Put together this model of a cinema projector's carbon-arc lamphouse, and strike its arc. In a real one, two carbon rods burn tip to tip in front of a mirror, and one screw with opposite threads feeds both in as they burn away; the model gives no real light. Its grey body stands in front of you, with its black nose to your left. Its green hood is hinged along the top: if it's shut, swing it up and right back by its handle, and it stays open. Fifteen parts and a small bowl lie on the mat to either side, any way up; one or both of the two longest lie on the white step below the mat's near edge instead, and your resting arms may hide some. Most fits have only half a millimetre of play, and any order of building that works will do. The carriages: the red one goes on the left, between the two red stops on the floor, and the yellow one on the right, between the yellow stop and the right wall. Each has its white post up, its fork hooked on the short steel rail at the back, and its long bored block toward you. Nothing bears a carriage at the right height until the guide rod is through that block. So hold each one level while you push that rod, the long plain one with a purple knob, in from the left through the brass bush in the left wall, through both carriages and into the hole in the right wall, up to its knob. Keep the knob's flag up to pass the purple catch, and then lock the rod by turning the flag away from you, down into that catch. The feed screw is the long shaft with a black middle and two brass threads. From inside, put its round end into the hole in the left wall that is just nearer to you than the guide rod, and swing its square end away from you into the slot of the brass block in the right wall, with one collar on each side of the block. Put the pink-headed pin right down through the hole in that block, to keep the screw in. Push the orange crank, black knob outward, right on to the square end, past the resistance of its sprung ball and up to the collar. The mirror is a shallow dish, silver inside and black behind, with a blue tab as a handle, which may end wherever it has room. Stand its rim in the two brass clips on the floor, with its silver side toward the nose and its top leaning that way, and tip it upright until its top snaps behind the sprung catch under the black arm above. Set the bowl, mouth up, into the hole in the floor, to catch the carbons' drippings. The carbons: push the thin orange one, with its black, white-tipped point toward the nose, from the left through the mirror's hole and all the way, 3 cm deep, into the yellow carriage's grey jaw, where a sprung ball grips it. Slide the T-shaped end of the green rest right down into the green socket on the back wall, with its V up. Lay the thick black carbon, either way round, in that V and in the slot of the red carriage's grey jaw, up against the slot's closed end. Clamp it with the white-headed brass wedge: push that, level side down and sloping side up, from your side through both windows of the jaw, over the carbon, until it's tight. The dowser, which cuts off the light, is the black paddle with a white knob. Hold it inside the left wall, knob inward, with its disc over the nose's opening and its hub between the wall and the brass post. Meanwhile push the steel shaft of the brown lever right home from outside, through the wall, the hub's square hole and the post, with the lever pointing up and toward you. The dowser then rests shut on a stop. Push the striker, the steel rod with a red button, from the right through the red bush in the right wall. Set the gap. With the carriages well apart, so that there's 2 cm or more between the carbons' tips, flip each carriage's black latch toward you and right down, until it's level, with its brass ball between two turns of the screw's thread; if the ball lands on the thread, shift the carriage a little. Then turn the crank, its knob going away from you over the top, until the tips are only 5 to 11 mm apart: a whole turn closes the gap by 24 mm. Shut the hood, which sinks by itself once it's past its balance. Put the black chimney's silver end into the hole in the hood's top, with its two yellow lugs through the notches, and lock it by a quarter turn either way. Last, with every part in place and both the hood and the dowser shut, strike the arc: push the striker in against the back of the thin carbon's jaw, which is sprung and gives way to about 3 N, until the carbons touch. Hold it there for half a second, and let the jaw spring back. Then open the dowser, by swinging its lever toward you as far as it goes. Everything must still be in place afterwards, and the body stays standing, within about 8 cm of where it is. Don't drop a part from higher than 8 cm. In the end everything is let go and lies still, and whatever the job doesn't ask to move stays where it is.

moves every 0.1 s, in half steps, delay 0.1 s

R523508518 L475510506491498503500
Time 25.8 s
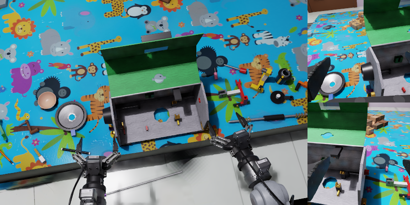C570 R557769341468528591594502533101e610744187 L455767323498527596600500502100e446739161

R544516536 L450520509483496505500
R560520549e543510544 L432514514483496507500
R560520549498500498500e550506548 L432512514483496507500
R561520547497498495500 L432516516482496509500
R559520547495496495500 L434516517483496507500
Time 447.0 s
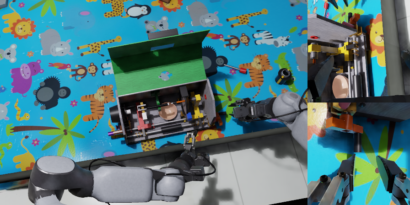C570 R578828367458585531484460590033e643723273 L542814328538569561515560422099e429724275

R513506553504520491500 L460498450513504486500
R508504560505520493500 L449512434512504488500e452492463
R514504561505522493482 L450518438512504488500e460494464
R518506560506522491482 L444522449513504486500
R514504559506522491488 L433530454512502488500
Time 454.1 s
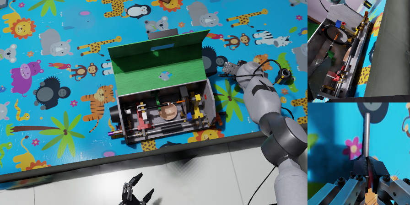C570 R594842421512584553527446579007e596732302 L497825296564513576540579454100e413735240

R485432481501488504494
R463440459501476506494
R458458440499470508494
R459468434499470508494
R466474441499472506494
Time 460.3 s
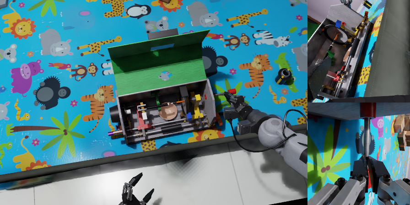C570 R571813380466557575487418556008e647726262 L497825296564513576540579454100e413735240

hold
hold
hold
R494500499
R491500496500498502494
R487500496
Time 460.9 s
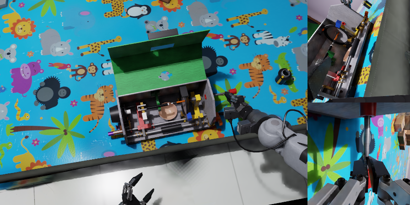C570 R571813380467557575487418556008e647726262 L497825296564513576540579454100e413735240

R483500495500496502494
R482500497
R480500497
R483500495
R487500496
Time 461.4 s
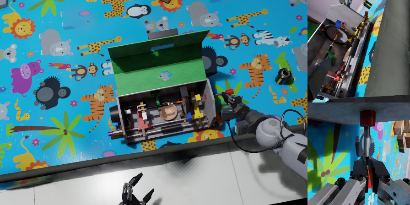C570 R568813380465557575487418556008e646727262 L497825296564513576540579454100e413735240

R485500495
R485500495
R485500495
R483500495
R483500495
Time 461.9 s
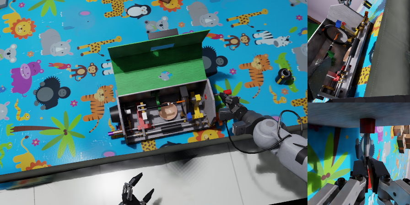C570 R566813379466557575487418556008e645727262 L497825296564513576540579454100e413735240

R485500495
R483500495
R485502495
R490502498
R496500499
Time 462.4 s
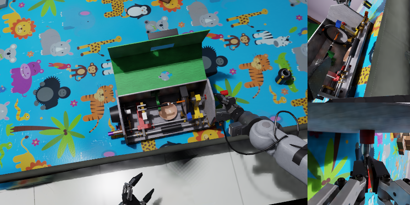C570 R563813378465557575487418556007e644729262 L497825296564513576540579454100e413735240

hold
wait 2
R498500500500500500514
R498500500500500500512
R500500500500500500509
hold
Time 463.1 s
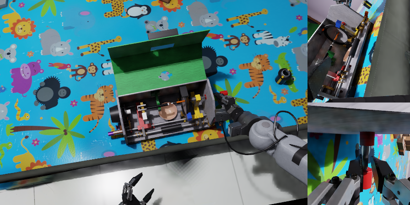C570 R562813378465557574487418556017e644729262 L497825296564513576540579454100e413735240

hold
hold
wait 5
R506490487 L498478520497502506460
R513480472 L497456540496504511460
R516476464 L494436558498502512460
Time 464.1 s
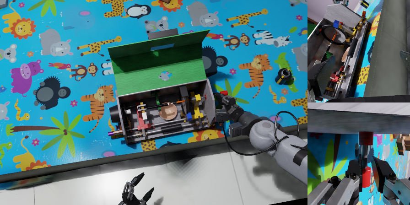C570 R563812377465557575487418556018e646727262 L497824298564517575536580451079e410732241

R507484473 L499452538499502506460
R513488482499500496500 L502454535499502506460
R525490486498500489500 L499454540496502511460
R535490486498500487500 L497438554498502512470e465440492
R520494489499500492500 L500452536501502506485e477462490
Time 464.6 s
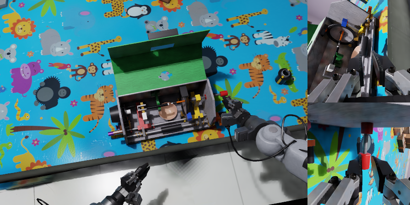C570 R569808372468559574483419557018e650721259 L496813308564526573527581448007e402718243

R524506500498500486540 L499452538501502506500
R533516510498500479540 L501450543496504511500
R541514521498500477539 L496434558498502512500
R527510517498502486520 L501450541501502506500
R528510515499502484509 L502454537501502506500
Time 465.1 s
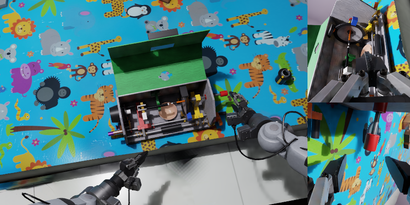C570 R577810374479565573470424558066e651719262 L495800319563533570518582446000e396705241

R536514516498500477500 L497454542498502512500
R543514522498500475500 L496434556500504512500
R528508515498502486500e491512505 L501450541501502508500
R526510515498502486500e491514505 L499452540501502508500e492478488
R538516517498502479500 L499452540496504511500e490474488
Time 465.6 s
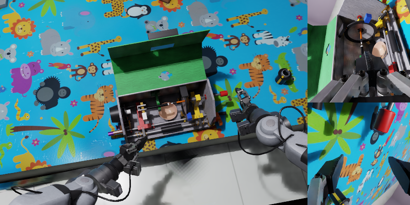C570 R585813378491569572457432559067e649720265 L495791327561542567507581442000e393697241

R545518520498502475500 L493432560500502512500
R528510515498500486500 L501450541501502506500
R526512515498500486500 L499452538501502508500
R537514519498500479500 L497452542498502512500
R541516521498502475500 L498430559500502512500
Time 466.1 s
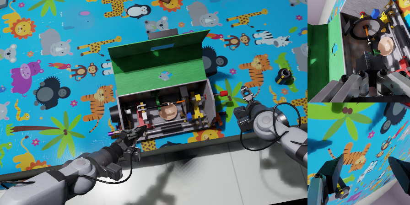C570 R595817382504570571446442561067e646722268 L493780338558550565498580440000e392691241

R530510515499502484500e485518505 L499452538501502508500
R526512513498502486500e485520503 L501452539503504509500
R540516515498502479500 L499454540498504512500
R544520518496502475500 L498432557500502512500
R528510515498500486500 L499452540501502508500e502490511
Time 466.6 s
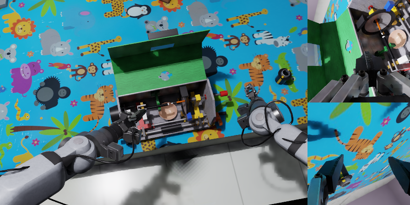C570 R604820386519569570437454562067e642726272 L493768348554557562489577438000e392685244

R528512513498500486500 L499454540501502508500e504492513
R540514517498500477500 L494454546496502511500
R541518519496502475500e473522516 L496436558500504512500
R528512513497502485500e481520507 L496452546503502509500
R530514511498502486500 L495456542500500510500
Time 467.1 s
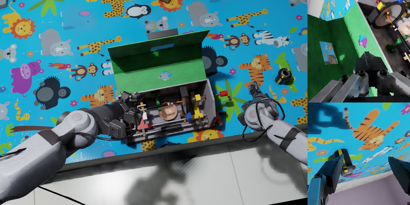C570 R611822391529567569430466563067e637728276 L492757358551563559481575437000e394680250

R542516514498502477500 L494454544496502513500
R544520518496502475500 L495432560500504512500
R528512515497500485500 L494452544501502508500
R534512512497500485500 L494458544501500508500e514490527
R542514518498502477500 L493456550498502512500e520486536
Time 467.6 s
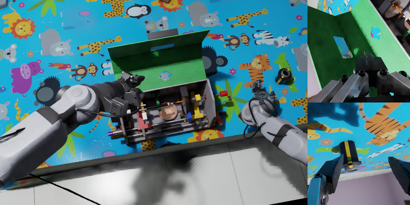C570 R620825394540562567426478564067e632731280 L491748366546569556472571435000e397675256

R544518518496502475500 L495442564500502512500
R528514511497500485500 L494458548501500508500
R536510513499502484500e474516508 L494464548501502508500
R542512518498502477500e461520515 L494466558496502511500
R542522516496502475500 L493454572498502514500
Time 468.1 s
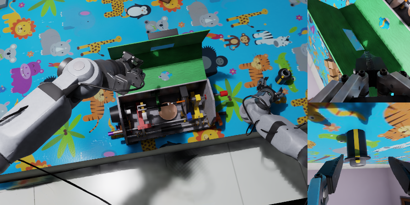C570 R629829399552554566424495564067e625734284 L490739378539576552463565434000e403670266

R535512510497502483500 L493464552501500508500
R520504503499502494500 L489476549501500508500
R506500501 L491486549496502509500
L495482554499500508500
L491484541501498506500
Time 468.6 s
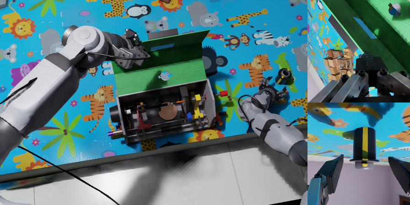C570 R634830400557551565424501565067e620736287 L490733389535579550457561433000e411666275

L493502527
L495512519e508516512
L493520515e505520509
L498518510
L500512510
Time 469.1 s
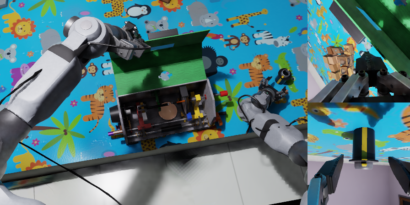C570 R633830400557551565424501565067e620736287 L488735395532580550456560433000e414667279

L498510512
L498512512
L496514509
L499510506
L497506504
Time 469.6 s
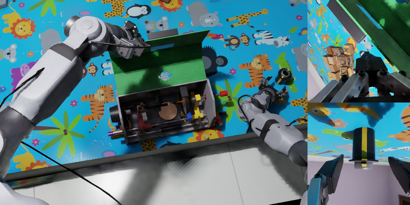C570 R633830400557551565424501565067e620736287 L488737397533580551456560434000e415668280

hold
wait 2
L502508490
L506512479
L512504455500502498500
L514492442503502496500
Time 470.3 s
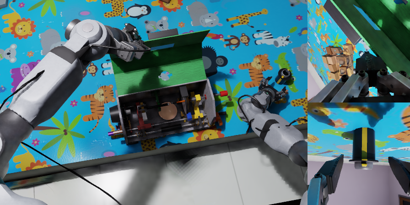C570 R633830400557551565424501565067e620736287 L488738394533579551457561434000e413668277

L518488432505502497500
L521490425505502497500
L524496421505502497500
L524500421504504499500
L524506419502504498500
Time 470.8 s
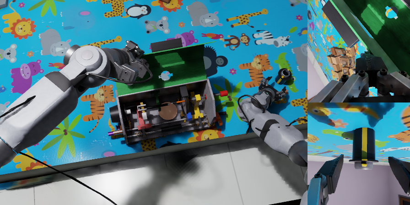C570 R633830400557551565424501565067e620736287 L492735378535575556459566437000e404669267

L524510419503502496500e469524456
L522516421505502497500e471530456
L524520419503502494500
L524524421503504494500
L521524425505504497500
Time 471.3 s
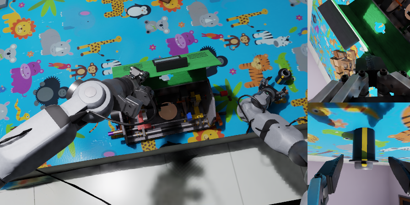C570 R633830400557551565424501565067e620736287 L496737362537571559461570440000e398673257

L519532426505502497500
L521536427503502496500
L515530426501502496500
L510520431503502496500
L507512450
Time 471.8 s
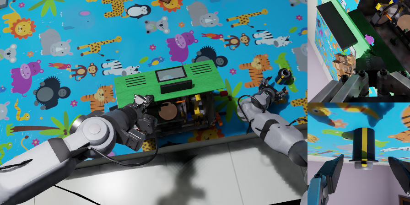C570 R633830400557551565424501565067e620736287 L499743344540567563462574445000e393677247

L501500460
L495488469e491508470
L494484475e491506470
L498484479
L497488481
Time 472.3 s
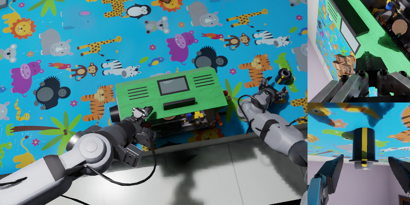C570 R633830400557551565424501565067e620736287 L498742336541567562462574444000e391678240

L498488486
L498488487
L498488487
L498488487
L500490490
